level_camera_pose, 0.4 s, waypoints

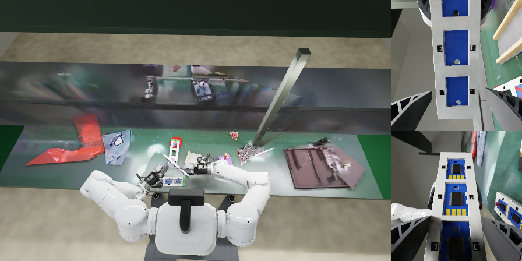R -89 1237 440, -100 1 -1, 1 100 2, 62. L -196 1238 476, 67 0 75, 0 100 0, 76. Camera 1377, 0 86 51, 100 1 0
R478809360400501499501600502062 L451810369567500575500600500076

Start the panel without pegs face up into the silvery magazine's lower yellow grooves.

R491807363405528486516581556048 L456804365573526563505590456077
